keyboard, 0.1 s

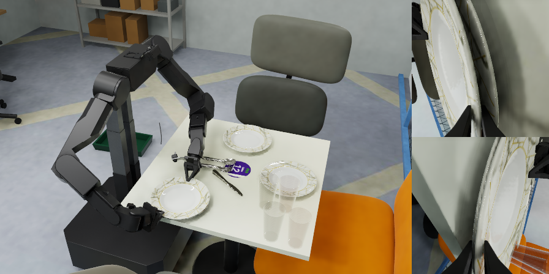R -181 1198 1199, 55 47 69, 29 -88 37, 10. L -77 1188 1402, -23 54 -81, 15 84 51, 9. Camera 1221, 0 56 83, 100 0 0

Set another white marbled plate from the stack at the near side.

R> x10 L> d1 f1 x9
